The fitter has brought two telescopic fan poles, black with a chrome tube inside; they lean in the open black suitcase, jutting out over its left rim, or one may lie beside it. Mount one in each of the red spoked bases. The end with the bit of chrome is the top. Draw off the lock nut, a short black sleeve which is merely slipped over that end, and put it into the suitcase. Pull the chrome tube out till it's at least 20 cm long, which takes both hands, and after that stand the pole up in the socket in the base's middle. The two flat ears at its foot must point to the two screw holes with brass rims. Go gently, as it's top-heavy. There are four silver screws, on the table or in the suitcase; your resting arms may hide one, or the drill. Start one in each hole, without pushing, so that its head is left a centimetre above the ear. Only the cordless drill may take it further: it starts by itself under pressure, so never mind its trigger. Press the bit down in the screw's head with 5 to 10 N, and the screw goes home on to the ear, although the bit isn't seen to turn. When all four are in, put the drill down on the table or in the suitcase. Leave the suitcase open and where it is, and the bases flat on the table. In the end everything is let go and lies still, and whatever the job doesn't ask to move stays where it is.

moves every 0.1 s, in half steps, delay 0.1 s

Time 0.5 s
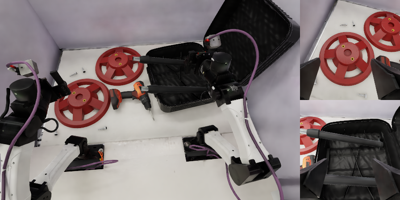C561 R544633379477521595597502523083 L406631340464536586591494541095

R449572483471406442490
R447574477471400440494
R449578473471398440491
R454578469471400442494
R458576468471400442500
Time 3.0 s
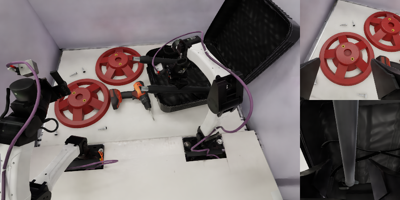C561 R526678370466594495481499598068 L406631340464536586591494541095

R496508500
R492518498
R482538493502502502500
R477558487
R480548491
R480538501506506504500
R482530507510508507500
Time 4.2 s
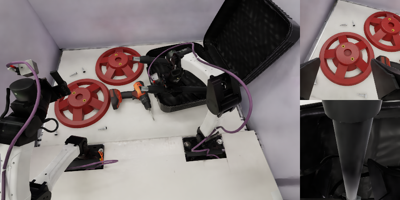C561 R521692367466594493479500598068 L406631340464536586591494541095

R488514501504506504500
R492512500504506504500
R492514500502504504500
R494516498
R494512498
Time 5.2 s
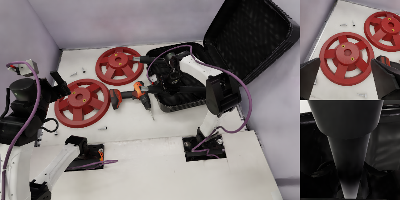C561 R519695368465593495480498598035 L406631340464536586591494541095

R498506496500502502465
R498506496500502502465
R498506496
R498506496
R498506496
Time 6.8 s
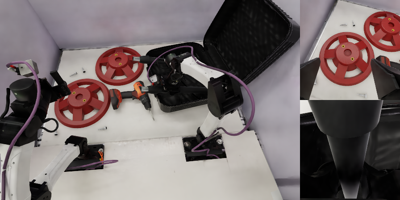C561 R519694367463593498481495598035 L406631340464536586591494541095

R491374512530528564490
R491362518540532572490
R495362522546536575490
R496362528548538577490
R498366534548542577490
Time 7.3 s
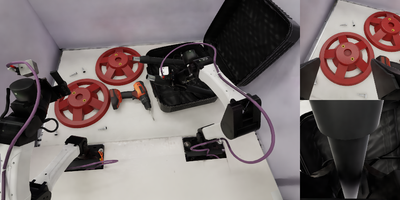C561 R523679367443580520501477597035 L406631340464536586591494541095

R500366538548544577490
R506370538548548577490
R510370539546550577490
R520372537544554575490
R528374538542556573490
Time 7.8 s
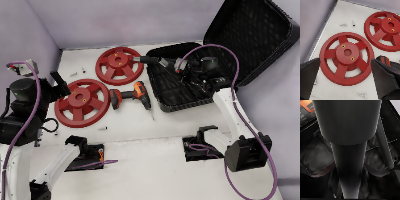C561 R530661372435544562546459578035 L406631340464536586591494541095

R540378538538562568490
R554380541536570564490
R566384540532576562490
R578386539531584562490
R584386533529586560490
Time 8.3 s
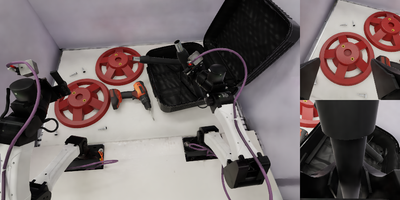C561 R536650377450517585578467552035 L406631340464536586591494541095

R589382527527588558490
R579374517529580554490
R566360506533568552490
R531340486541540548490
R504322472551516547490
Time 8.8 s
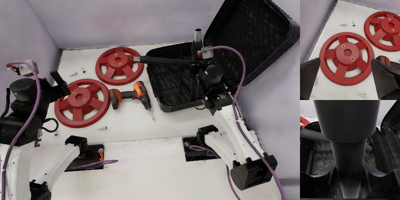C561 R547643382489508599599489512035 L406631340464536586591494541095

R473300454560488541490
R449282441566468540490
R434270432568456536490
R418270425566444534490
R404282422562438534490 L512508503500510500494
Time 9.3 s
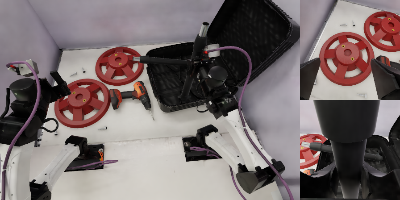C561 R540627375479494598598503521035 L406631340464536586591494541095

R396292420558436533490 L524516507502518498494
R386310419556436535490 L553534511506540498490
R382324421552436539490 L581542515512562497494
R382350427548440541490 L613550519520586497491
R386370433542442540490 L637552522526604496494
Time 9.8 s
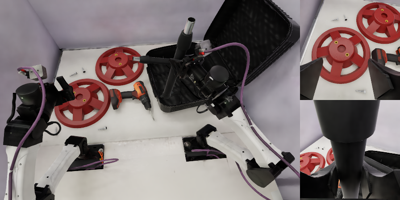C561 R521615363446482582583507556035 L410638340474539589595494530085

R389390438540444540490 L659554521530620496490
R393412444536444536490 L671548516534630496494
R397430448534446530490 L676538508540634494494
R397438452531444526490 L672534502544634495500
R395440452531446520490 L665530495547632491500
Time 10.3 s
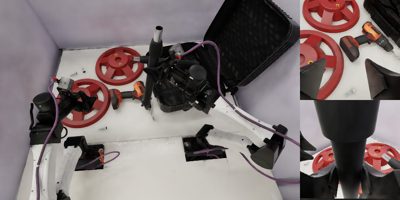C561 R493621356419481555554510583035 L432659343536533587593485467074

R394442454529446518490 L657530493547630489500
R402436456529452516490 L639522492547620487500
R412422461531456518490 L621514491549608485500
R436392470535468524490 L591490489551584485500
R455370477538476530490 L567476488551566487500
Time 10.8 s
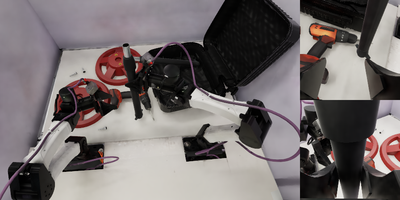C561 R472638351404496528527513595035 L454675344587521545549480415073

R477358485538486536490 L537462484545542489500
R490358491536492538490 L521458483539528492500
R498362496534496538490 L511470485526516496500
R500366498532498536490 L507482484516512497500
R500368500532500536490 L507490486510510499500
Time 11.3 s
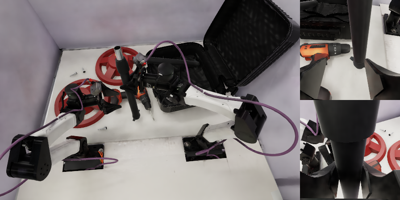C561 R468637348402497520519512597035 L459673344595510530531493405073

R500368502532500536490 L505494484506508498500
R502374502530500536490 L505496486504506500500
R502394500526500532490 L503498490
R504424498521502525490 L502498496
R506452498513502517490
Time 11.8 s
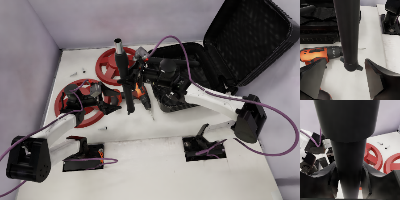C561 R467626348403485518517504598035 L459672342596507527527497404073

R506470498507502510490 L500506502
R506480498506502506490 L498506502
R506488500 L498506502
R502496500 L500504502
hold
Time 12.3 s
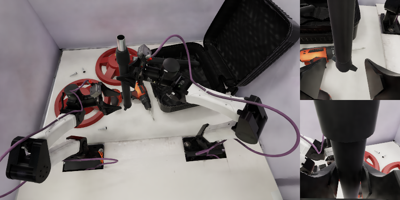C561 R468621347404479517517500598035 L459672342596508527527497404073

R500508502
R500508502
R500508502
R500508502
R500508502
R500508502
R500508502
R500508502
R500508502
R500506502
R500506502
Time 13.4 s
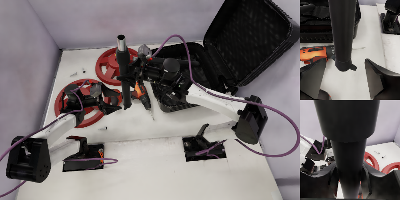C561 R468620347404478517517500598035 L459673342596508527527496404073

R500504502
hold
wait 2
L506498504502500502495
L512498507504500506495
L525500513505500510491
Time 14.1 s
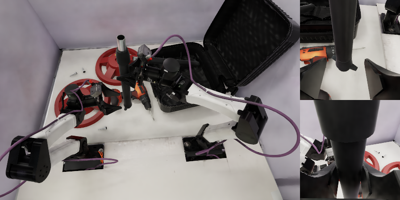C561 R468621347404479517517500598035 L460673342596509527527496404070

L537498520509498513494
L543502524507496512491
L541506524505494510494
L535506526506494508500
L521500523506494504500
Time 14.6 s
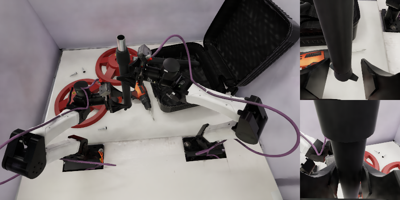C561 R468621347404479517517500598035 L468674344596514525525500403059

L517494521506494502500
L515488519508494500500
L519484517508496498500
L521482517510498497500
L517480517510498497500
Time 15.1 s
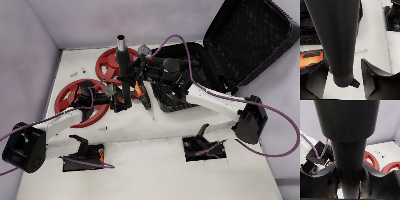C561 R468621347404479517518500598035 L471676345595518526527499404058

L517478517510498497500
L517474515508498494500
L513474515508498494500
L509478513508498494500
L503476512506498496500
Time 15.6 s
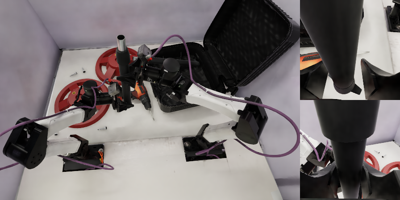C561 R468621347404479517518500598035 L474677346595518526527500404058

L503476510506498496500
L504478508506498496500
L504480506504500496500
L502482504
L502484504
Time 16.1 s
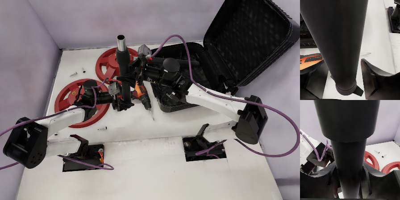C561 R468621347404479517518500598035 L474676347595517528528502404058

L502488502
L500494500
hold
hold
L500500498502500500460
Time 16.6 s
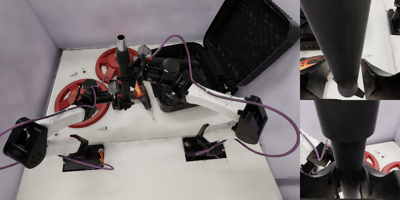C561 R468621347404479517518500598035 L475674347595516528528502404058

L498500498502500500460
L498500498500500500460
L498500500502500500466
L498500500502500500466
L500500498502500500466
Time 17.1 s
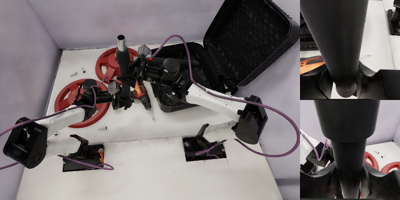C561 R468621347404479517518499598035 L475674347595516527528502404035

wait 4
R498502498498500500527
R498502500498500500527
R500502500498500500526
R498516500494500494500
R496528502493500490500 L500492504
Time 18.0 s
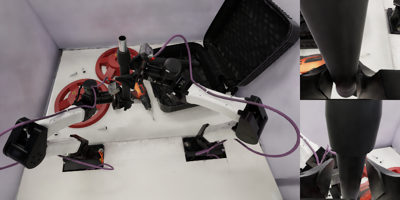C561 R469617347405474517518497598061 L474675347595517527528501404035

R496530502491500489500 L502490504
R496528502493500490500 L502490504
R498518500494500492514 L502490504
R500502500496500496514 L502490504
R504472498500502504517 L502490504
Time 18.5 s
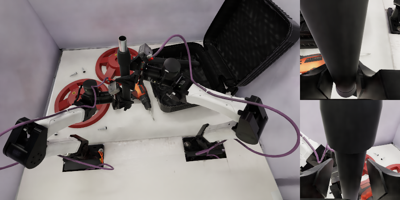C561 R469619347404477518518499598069 L474675347595517527528501404035

R510442497503504510508 L500492502
R516408495505506516505 L500494502
R521386491509508521500 L500496502
R519388491507508520500
R516402493507508516500
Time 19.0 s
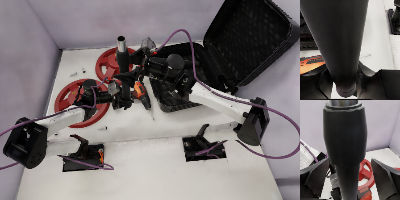C561 R471609347407471520522499598081 L475675347595516528528502404035

R508432494503504510500
R504454496502504506500
R502476496
R498486496
R498490494
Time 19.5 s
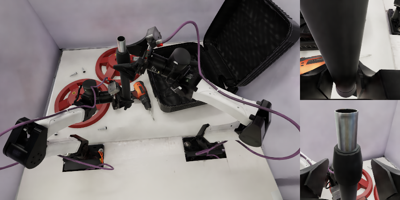C561 R473598347409465523525498597081 L475674347595516528528503404035

R498488494
R498486492
R500486492
R500488494
R500492496
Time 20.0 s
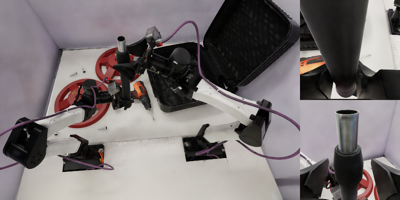C561 R473597346409465523525498597081 L475674347595516528528503404035

R500496498
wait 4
R498500500
hold
R494500502
R492502504502498502500
R490502503
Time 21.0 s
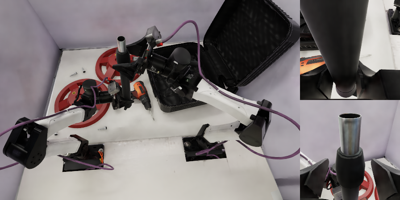C561 R473597346409464522525498597081 L475674347595516528528503404035

R490504505
R490506505
R490508505
R490508503502500500460
R490508503502500500460
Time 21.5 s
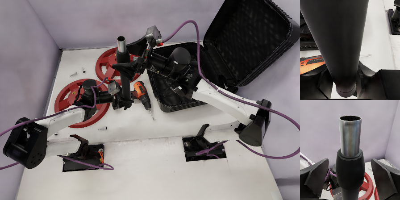C561 R473596346410463522525498597076 L475674347595516528528503404035

R492508504502500498460
R494508504500500498460
R496508502500500498460
R496508502500500498460
R498508502
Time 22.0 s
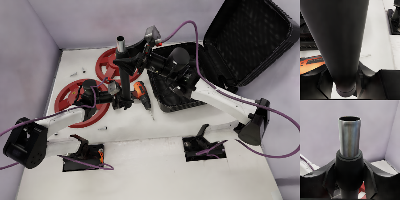C561 R472596346410462522525497597045 L475674347595516528528502404035

R498508502
R498508500
R498508500
R498508500
R498508500
R498508500
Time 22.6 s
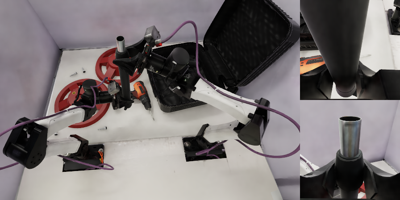C561 R472596346410462522525497597045 L475675347595516528528502404035

R498508500
R498508500
R498508500
R498508500
R498508502
R500506502
R500508502
R500506502
R500506502
R500506502
R500506502
R500506502
R500504500
R500504500
hold
R500504502
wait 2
R500492500
R502482500
R504454498
R508426496
R512390495
R521358491504500506490
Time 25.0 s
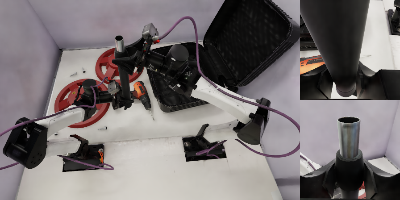C561 R471594347408467522524498597045 L475674347595515528528502404035

R527348488506500508490 L498506498
R529354488506500508490 L498506498
R526380494504502506490 L498506498
R524402499500504504490 L500506496
R535428524490512495490 L500506496
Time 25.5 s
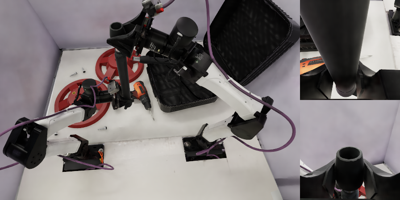C561 R472573345409466522524498597045 L475674347595515528528503404035

R548440545480518491490 L500506496
R572472570467528480490 L498506498
R585504583458536470490 L498506498
R594560578448536459490 L500506498
R594600566445534453490 L500506498
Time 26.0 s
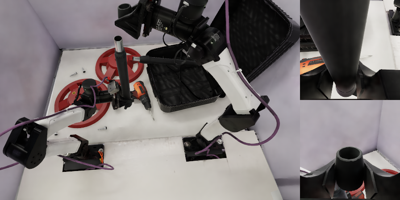C561 R479567358409482538537509592045 L475674347595515528528503404035

R592642543445528451490 L498506498
R589652523451522451490 L498506498
R584652507458516456490 L498506498
R582644497466514460490 L500506498
R581630491474512464490 L500506498
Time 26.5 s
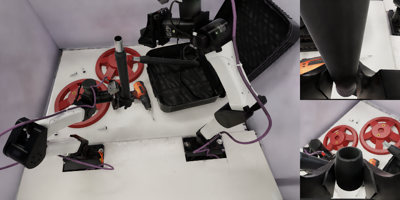C561 R492600371420532551559525577045 L475674347595515528528503404035

R579616492482512469490 L500506498
R578610502484514469490 L498506498
R577614514486518467490 L498506498
R577616522484520463490 L500506498
R577620526482520461490 L500504498
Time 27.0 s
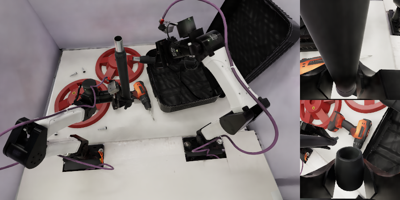C561 R503630371435562545571527565045 L475674347595515528528503404035

R576620528482518459490 L500504498
R576628532478516459490
R574638532474514456490
R574642530474514456490
R574640528476514459490
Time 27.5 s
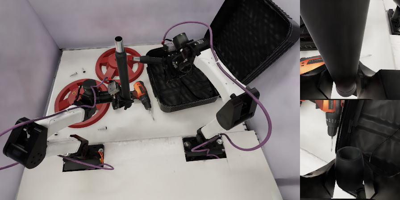C561 R517664374463588530585518550045 L474674347595515528528503404035

R574638528478514459490
R568630534484514463490
R562624540490512467490
R548610541497510474490
R536596544505506480490
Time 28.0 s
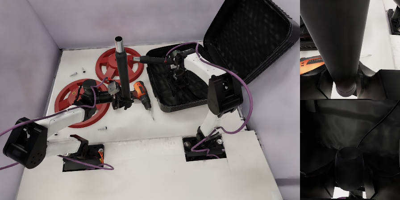C561 R530697373490599507592506539045 L475674347595515528528503404035

R519574547513504491490
R509556547516502497490
R503536546518502501490
R499522546518502501490
R500510542516500501490
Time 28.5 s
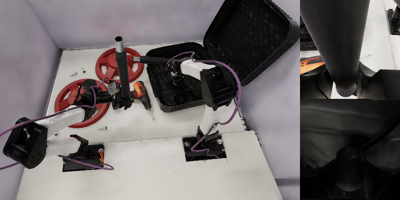C561 R534712374497600504593501537045 L475674347595515528528503404035

R500502536514500501490
R502496532512500501490
R502494528512500501490
R503494526510500501490
R503494526510500501490
